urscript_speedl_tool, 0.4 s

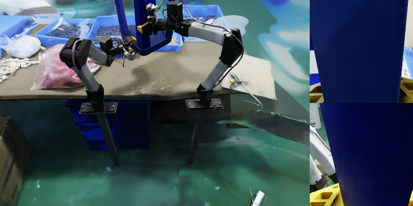R -80 419 947, -99 7 9, 8 -8 99, 37. L -118 571 1037, 91 -7 42, 4 100 9, 47. Camera 1520, -1 72 69, 100 1 0

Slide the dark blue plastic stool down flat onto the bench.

speedl(in_tool([-0.001, -0.001, 0.000, -0.01, 0.00, 0.00]), a=5) # right
rq_move(255) # right
speedl(in_tool([-0.002, 0.000, -0.001, 0.00, -0.01, -0.01]), a=5) # left
rq_move(254) # left
